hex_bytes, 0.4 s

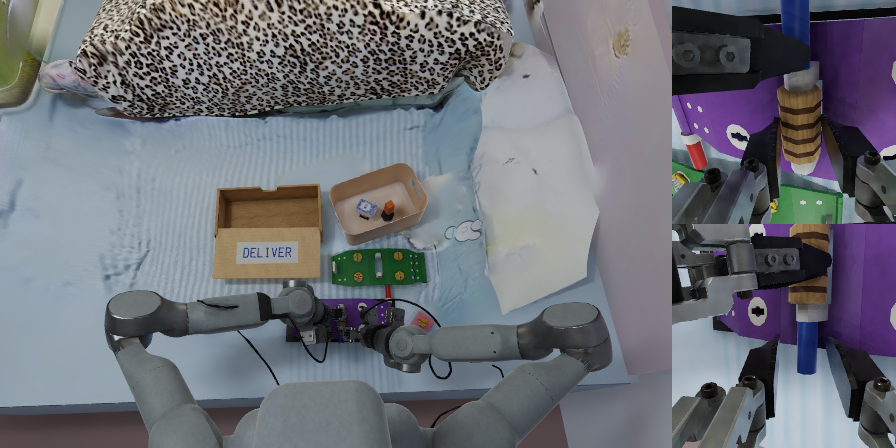R 11 1340 247, -50 84 21, 86 51 -1, 33. L 0 1355 300, 37 92 14, -93 37 0, 26. Camera 1418, -1 91 40, 100 1 0

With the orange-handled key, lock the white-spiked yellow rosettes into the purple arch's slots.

A029314D07257FF67C7F98017FC801800800800FFF
